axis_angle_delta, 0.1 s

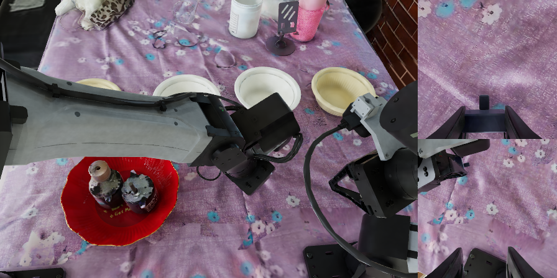R 85 -234 182, 38 24 -89, 41 -91 -7, 37. L 181 -127 45, 28 -34 -90, -80 -61 -1, 31. Camera -82 -6 557, 55 -8 -83, -9 -100 4

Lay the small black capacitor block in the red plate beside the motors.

right gripper: 3.6
left position: -1.6 5.8 4.6; rotation: -0.59 0.21 0.78 10.8; gripper: 0.0
